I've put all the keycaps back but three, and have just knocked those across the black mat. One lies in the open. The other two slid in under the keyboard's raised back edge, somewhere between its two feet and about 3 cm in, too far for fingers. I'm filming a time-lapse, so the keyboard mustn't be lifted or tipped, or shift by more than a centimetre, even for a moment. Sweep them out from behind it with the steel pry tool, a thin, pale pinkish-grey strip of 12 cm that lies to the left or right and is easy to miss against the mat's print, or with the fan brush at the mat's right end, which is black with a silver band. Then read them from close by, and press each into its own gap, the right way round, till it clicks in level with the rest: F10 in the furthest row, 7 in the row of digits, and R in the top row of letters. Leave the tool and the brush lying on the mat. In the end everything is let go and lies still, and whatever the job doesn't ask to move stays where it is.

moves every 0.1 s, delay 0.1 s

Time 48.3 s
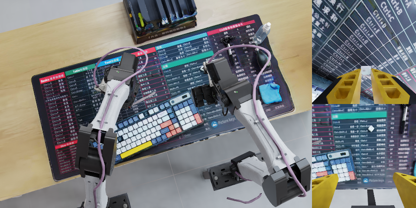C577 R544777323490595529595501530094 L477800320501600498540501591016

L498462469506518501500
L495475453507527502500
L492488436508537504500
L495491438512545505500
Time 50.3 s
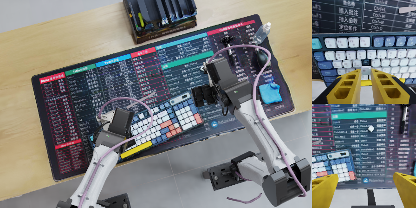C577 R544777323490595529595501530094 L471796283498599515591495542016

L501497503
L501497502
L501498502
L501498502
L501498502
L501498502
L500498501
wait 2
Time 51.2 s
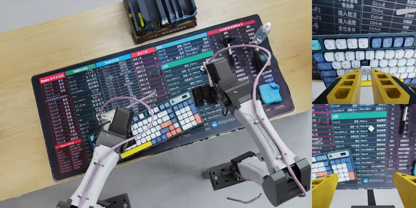C577 R544777323490595529595501530094 L471795283498599516591495542016

hold
L500501500499500500500
L500503500498500500500
L500506500497500501500
L499509499495500501500
L499512499494500501500
L499513499494500501500
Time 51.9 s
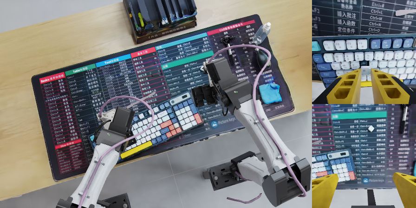C577 R544777323490595529595501530094 L471796284498599514591496542016

L498512499494500501500
L498512499494500501500
L499511499495500501500
L500510499495500500500
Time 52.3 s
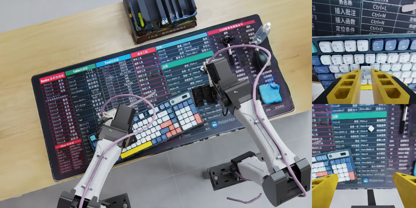C577 R544777323490595529595501530094 L471798284496599510591500541016

L500508500496500500500
L500507499497499499500
L501506499
L500506499
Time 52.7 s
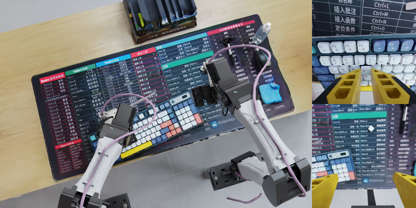C577 R544777323490595529595501530094 L471799284495599509591501541016

L501506499
L501506499
L501506499
L501504499
L501503499
L501503499
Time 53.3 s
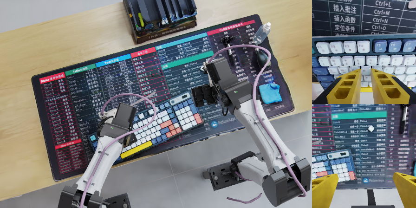C577 R544777323490595529595501530094 L471800284495600508591501542016

L501503499
L501503499
L501503499
L501503499
L501502499
L501502499
L501502499
L501502499
L501502499
R499504506498504500460 L501499499501500500514
R499508512496508501460 L501495499502500500500
R498517528491519502460 L501492499504500499500
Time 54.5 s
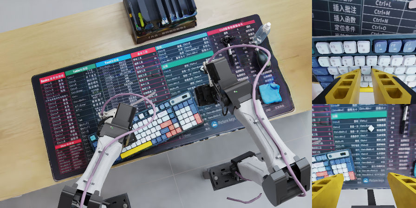C577 R544779324491596527596501528055 L471800284495600508591501542028

R496521542488528504475 L501491498505500499492
R494527556485538503484 L500487498506500499491
R493532561483545503500 L500483497507500499494
R495531553484543502500 L496478497501500502500
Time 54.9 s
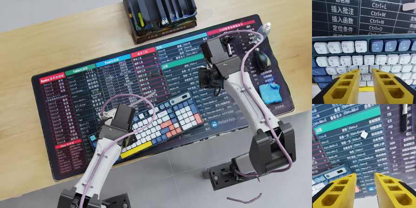C577 R542788341497599513600504497030 L472798284498599512591496542020

R498529541485539501500 L493475497495500504500
R500524521489528500500 L480466500497501505500
R500521508491520499500 L467459500500504506500
R501520498493512499500 L446456498505507507500
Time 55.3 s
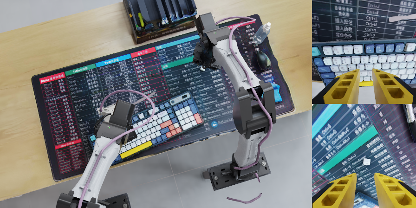C577 R541798354498600504594503466030 L469791288498599513591496542020

R501518497496507499500 L435451499510511508500
R501515498497504500500 L437452501511513509500
R502513497498503499500 L445456501510514509500
R502512496497502499500 L463467500507514508500
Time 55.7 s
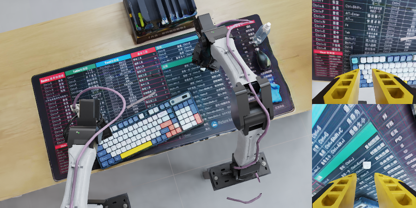C577 R541801354498600502592503462030 L449780290493597524592497538020

R503511495497502499500 L475475498505512506500
R503510495497502499500 L488481496503510504500
R503509494496502499500 L495483496502507503500
R503508494496502499500 L498485496502504503500
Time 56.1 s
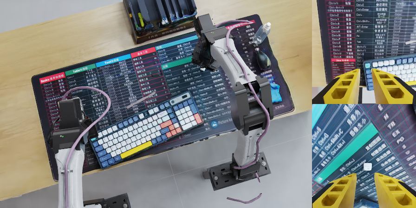C577 R541801354498600503592503461030 L443777291493596527595498530020

R503508494496501499500 L499486495502502503500
R503507495497501499500 L499486495502501503500
R503505496 L499486495502501502500
R502502497 L499488496
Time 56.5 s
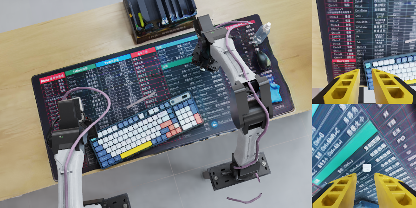C577 R542803354498600501592502460030 L443775290493596528596499529020

L499492497
L499498497
hold
hold
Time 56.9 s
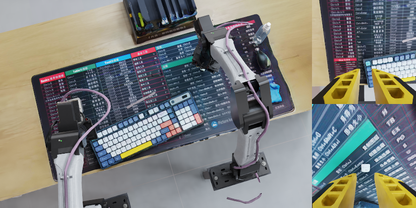C577 R542804353498600500592502460030 L443773289493595529596499528020

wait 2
R500502500
R500504500500501500500
R500507501500502500500
R500508502
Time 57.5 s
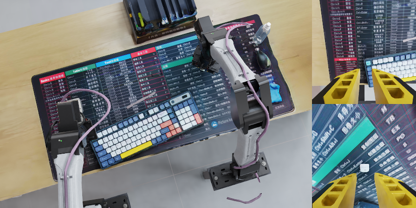C577 R542804353499600499591501459030 L443773289492596529596499528020

R500509502500502500500
R500509501
R500507501
R500506501
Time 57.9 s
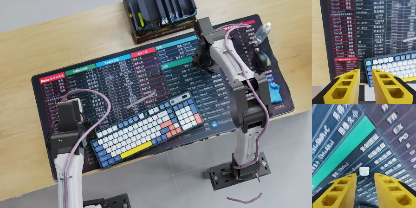C577 R542807353499600499591501458030 L443773289492595529596499528020

R500504502
R500503502
R499502501
hold
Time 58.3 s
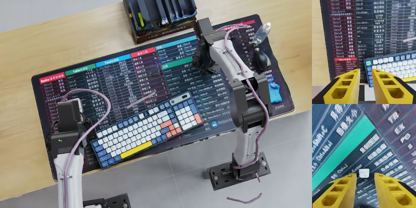C577 R542808353499600499591501458030 L443773289492595529596499528020

hold
R500501500500500500482
R500501500500500500482
R500501500500500500490
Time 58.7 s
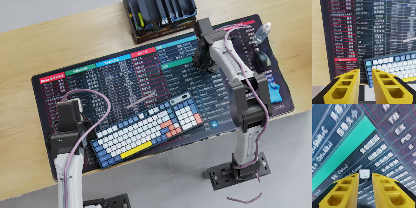C577 R542808353499600500591501458015 L442773289492595529596499528020

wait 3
R500500500500500500507
hold
R500495500
R500490499
R500477500
R499465501
R493458496502497500500
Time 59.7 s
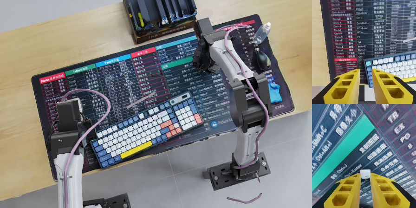C577 R542806353499600498591500458015 L442773289492595529596499528020

R487455491503494501500
R472463475504486501500
R457469465506479502500
R443477453507471503500
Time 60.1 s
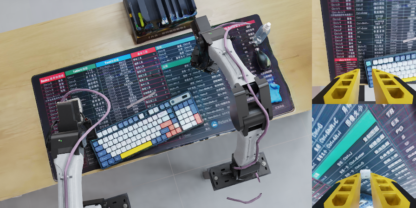C577 R536799347499600499594501465015 L442773289492595529596499528020

R437483447507468503500
R434485449508466504500
R433485450510466504500
R434485452511466505500
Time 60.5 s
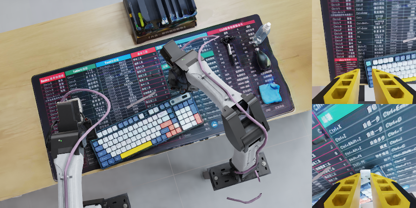C577 R515798326498600500600502500015 L442773289492595529596499528020

R436485453511467504500
R445485461511472504500
R453485469510476504500
R466488481509482504500
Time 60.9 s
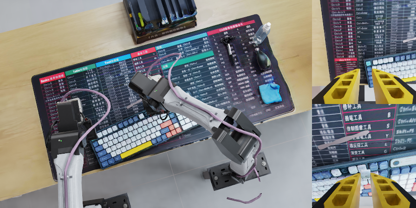C577 R496798308495600504595503532015 L442773289492595529596499528020

R473490490508487503500
R481494499507492503500
R486497503505494503500
R490498504504496503500
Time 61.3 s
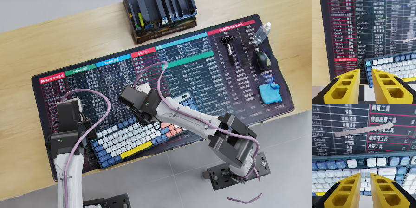C577 R492798305494600507592503540015 L442773289492595529596499528020

R492499504504496502500
R494498503504496501500
R496498502503496501500
R497498501503497500500
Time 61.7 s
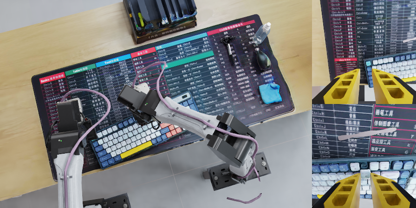C577 R490799306492599509592504540015 L442773289492595529596499528020

R497497500503497500500
R497497500503497500500
R497497500502497500500
R497497500502497501500
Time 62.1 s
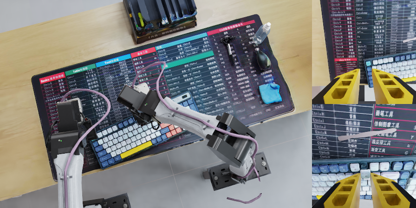C577 R490799306492599509591503541015 L442773289492595529596499528020

R498497501
R498497501
R499497500
R500497500
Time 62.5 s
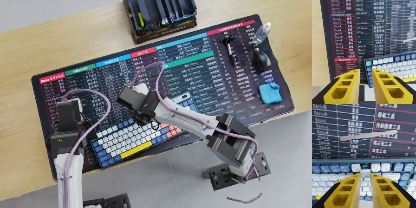C577 R490799306492599510590503543015 L442773289492595529596499528020

R500497500
R500497500
R500498500
R500497500
R500497500
R500497500
R500498500
R500498500
hold
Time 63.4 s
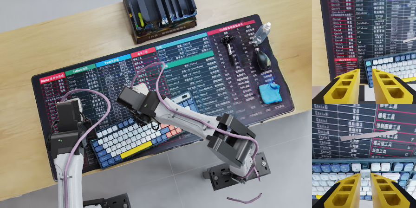C577 R490798306491599511590503543015 L442773289492595529596499528020

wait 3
R500502501
R500504501499500499500
R500506501
R499508501499500498500
R499510501498500497500
R499512502498500496500
R499514502498500496500
R499515502497500496500
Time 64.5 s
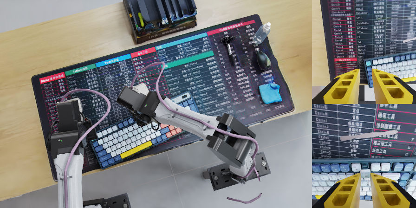C577 R490799306492599510590503543015 L442773289492595529596499528020

R498513502498500496500
R498512502498499497500
R498511501498499497500
R500510501498500497500
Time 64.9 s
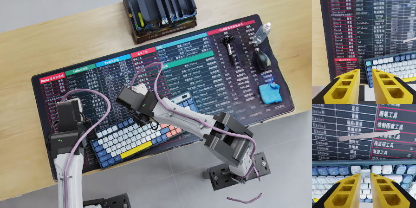C577 R490800306493599510590502543015 L442773289492595529596499528020

R499510501498500497500
R499510501498500497500
R499510501498500497500
R499509500498500497500
R499504499
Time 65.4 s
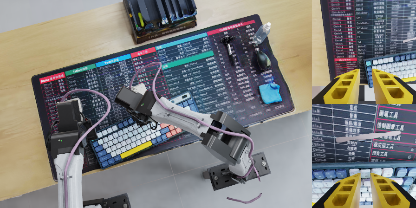C577 R490802307495599510590500543015 L442773289492595529596499528020

R500503499
R499502499
R500502499
R500502499
R500502499
R500502499
R499502499
R500502499
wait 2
R500499499500500501514
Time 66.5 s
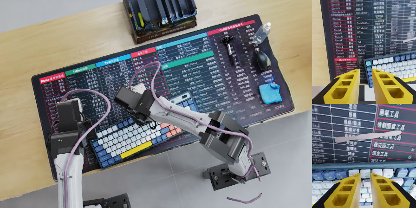C577 R490803307496599509590499543015 L442773289492595529596499528020

R500496499501500501505
R500494499
R500491499501500502500
R501487499502501503500
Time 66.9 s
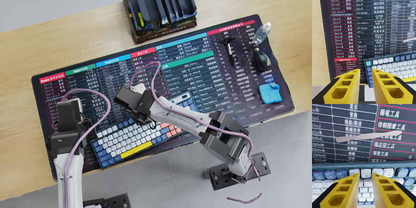C577 R490802307496600509590500543020 L442773289492595529596499528020

R502484499503501504500
R501473496501501501500
R500463494499500498500
R497452479496500497500
R496449465493501496500
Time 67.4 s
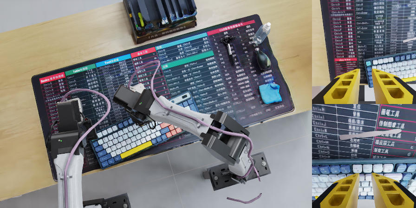C577 R488798305495600507590501544020 L442773289492595529596499528020

R503461459492501495500
R509470463492502493500
R513480479495504494500
R511484491498504496500
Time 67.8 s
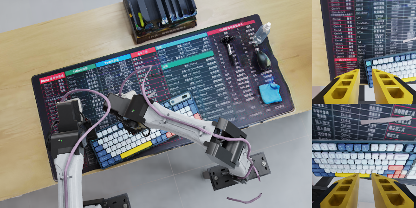C577 R485787294497600499589503546020 L442773289492595529596499528020

R509489497500503497500
R507490499501503498500
R506490501502502499500
R505489502502502500500
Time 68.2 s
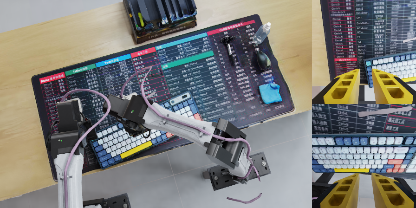C577 R486787293499600497590502544020 L442773289492595529596499528020

R504490502
R503490502
R502491502
R501492502
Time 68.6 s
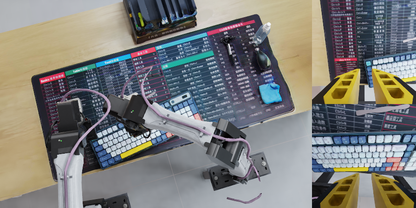C577 R487787293501600497590501543020 L442773289492595529596499528020

R500493502
R499495501
R499498501
hold
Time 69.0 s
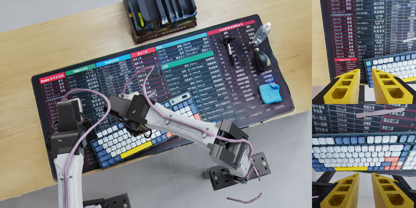C577 R487785293499600499590501543020 L442773289492595529596499528020

hold
hold
hold
hold
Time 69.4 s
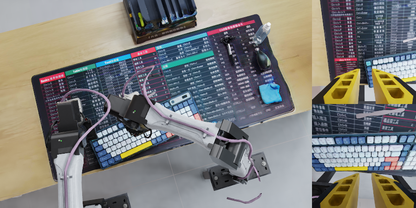C577 R487785293499600499590501543020 L442773289492595529596499528020

hold
hold
hold
hold
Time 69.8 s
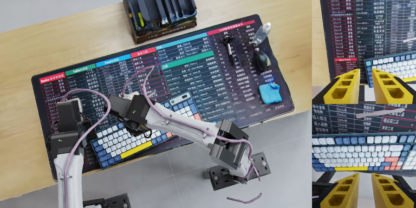C577 R487784293499600499590501543020 L442773289492595529596499528020

hold
hold
hold
hold
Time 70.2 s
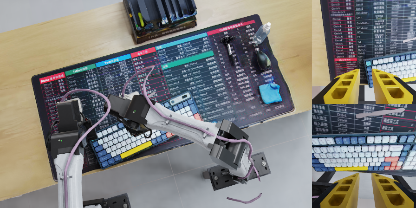C577 R487784293499600499590501543020 L442773289492595529596499528020

done
